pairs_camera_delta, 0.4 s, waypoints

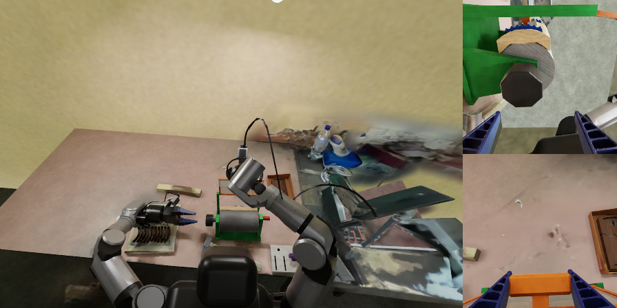R 44 87 939, -1 -2 100, 100 4 1, 56. L -177 306 1026, 100 3 0, 2 -70 -72, 76. Camera 1077, 3 -70 -71

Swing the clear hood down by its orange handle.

R: position x=-1 y=+34 z=-25 rotation rx=-3.3 ry=-0.3 rz=-0.6 grip=-20 | L: position x=+0 y=+0 z=+0 rotation rx=+0.0 ry=-0.3 rz=+0.2
